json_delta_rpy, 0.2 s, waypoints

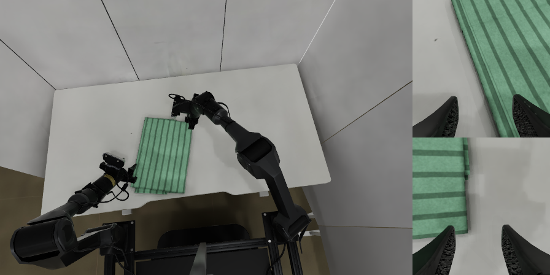R 455 19 79, 24 28 -93, 96 -20 18, 42. L 259 270 73, 62 -26 -74, -45 -89 -7, 50. Camera 19 -30 983, 34 -2 -94, -6 -100 0

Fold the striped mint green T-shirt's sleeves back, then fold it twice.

{"right": {"position": {"x": 8.2, "y": 29.1, "z": -39.3}, "rotation": {"roll": 0.5, "pitch": 1.4, "yaw": 1.6}}, "left": {"position": {"x": -23.8, "y": -57.8, "z": -3.2}, "rotation": {"roll": -8.7, "pitch": -2.4, "yaw": -10.1}}}
